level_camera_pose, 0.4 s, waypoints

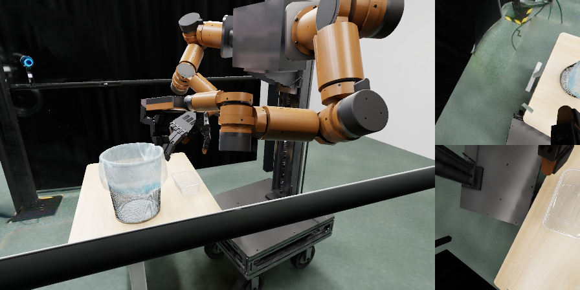R -122 459 1173, 21 97 14, 98 -21 -1, 150, tips -93 -47 167, -184 -206 115, -160 -231 111, -38 -90 39, -19 -109 35. L -141 283 815, 6 100 -1, -100 6 4, 58, tips -95 73 150, -108 131 153, -85 151 150, -38 90 38, -18 109 35. Base. Camera 659, 0 34 94, 100 0 0
R470615543521597514598479499150t500500500i500500500m500500500r500500500l500500500 L465571454506600499400506504058t500500500i500500500m500500500r500500500l500500500 B500500500

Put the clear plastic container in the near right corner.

R469633543514599506599486505150 L465571454506600499400506504057t500501499i501499500r500500499 B500500501
